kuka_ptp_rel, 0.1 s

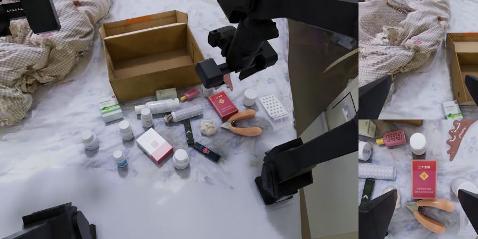R joints 6 80 59 -60 0 -4, 259 -195 117, 15 2 -99, 16 -99 0, 72. L joints 1 70 74 -44 -1 0, 353 229 292, 76 3 -65, 3 -100 -1, 86. Camera -84 30 552, 52 -14 -85, -26 -96 0

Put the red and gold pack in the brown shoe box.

R: PTP_REL {A1 0.31, A2 0.23, A3 -0.21, A4 0.07, A5 0.07, A6 0.12}
R: GRIP(73.4)
